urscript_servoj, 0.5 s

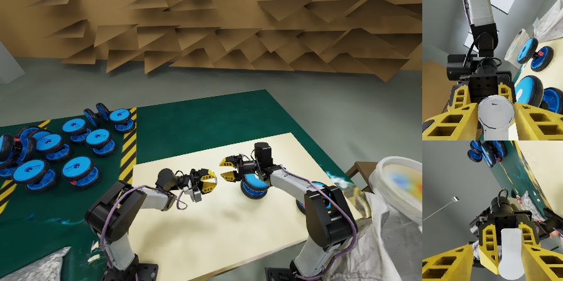R joints 19 103 65 9 -73 92, 346 -28 218, -6 99 -14, -49 -15 -86, 42. L joints -26 104 39 80 61 48, 290 10 223, 4 -99 13, -48 -13 -87, 31. Camera -71 19 842, 68 1 -73, 3 -100 2
servoj([0.3279, 1.8062, 1.1427, 0.1642, -1.2750, 1.6131]) # right
rq_move(141) # right
servoj([-0.4496, 1.8145, 0.6850, 1.3950, 1.0644, 0.8311]) # left
rq_move(170) # left

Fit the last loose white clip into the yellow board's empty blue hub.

servoj([0.3311, 1.8306, 1.1204, 0.1876, -1.2898, 1.6037]) # right
servoj([-0.4474, 1.8136, 0.6785, 1.3964, 1.0529, 0.8293]) # left
rq_move(179) # left
